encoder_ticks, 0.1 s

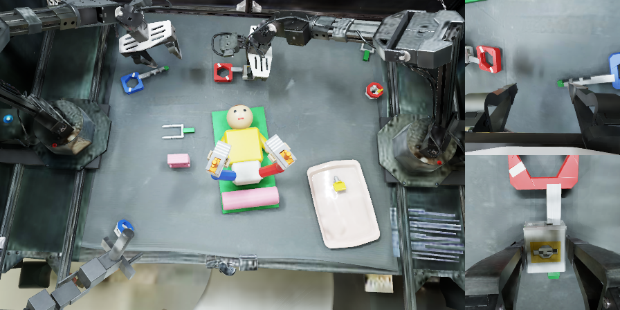R joints -30 30 -1 11 49 -38, 216 -13 21, -2 24 -97, 100 6 -1, 35. L joints 50 -8 43 -21 38 -35, 209 221 76, 7 -37 -93, -15 91 -38, 71. Camera -292 25 909, 28 0 -96, 5 -100 1
1708,2392,2034,2172,2606,1617,35,2615,1955,2537,1807,2478,1647,71

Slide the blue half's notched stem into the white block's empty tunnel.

1695,2387,2033,2166,2603,1621,0,2620,1929,2575,1826,2485,1783,70
